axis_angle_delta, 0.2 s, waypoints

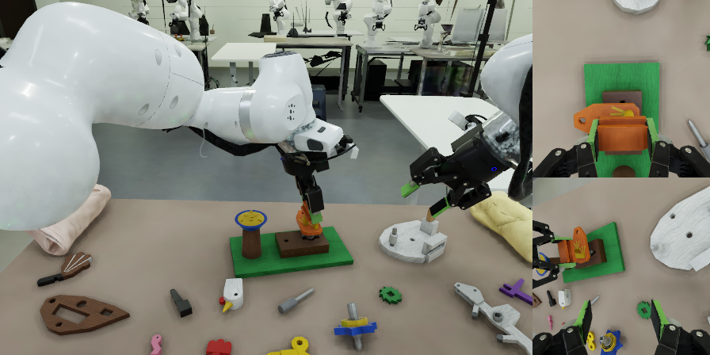R 512 -267 181, 30 52 -80, 2 -84 -54, 70. L 583 -73 106, 5 -25 -97, -98 -22 0, 53. Camera -112 2 541, 89 4 -45, 4 -100 0

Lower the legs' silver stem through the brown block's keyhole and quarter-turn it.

right position: 0.0 0.0 0.0; rotation: 0.99 -0.04 -0.11 0.3; gripper: 7.1
left position: 0.0 0.0 -0.7; rotation: -0.59 0.00 0.81 0.8; gripper: 1.3
